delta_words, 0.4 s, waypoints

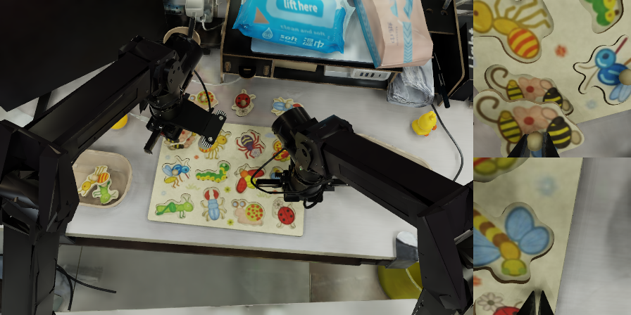R 134 831 283, 0 100 0, 100 0 1, 0. L -109 795 413, 2 100 8, -43 7 -90, 11. Camera 850, 2 91 40, 100 -2 0

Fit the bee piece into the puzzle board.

R right 3 down 8 near 6 tipnear 1 tipright 1 L right 3 down 12 away 5 cw 2 tipleft 1 close 11
